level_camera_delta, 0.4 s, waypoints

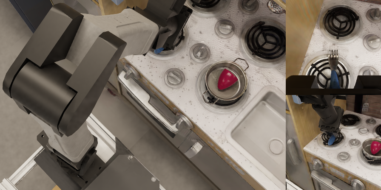R 55 780 348, 30 82 49, 85 0 -53, 19. Camera 824, 0 97 25, 100 0 0

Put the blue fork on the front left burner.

R492499504502510498481
